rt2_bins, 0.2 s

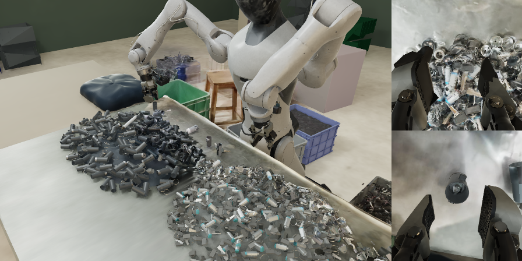R 229 -532 62, -7 33 -94, 97 23 1, 46. L 241 217 136, -33 -7 -94, -20 98 0, 42. Camera 1087 793 761, -57 -65 -49, -75 66 0

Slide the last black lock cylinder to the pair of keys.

0 127 130 122 128 128 128 157 128 128 128 128 128 128 165
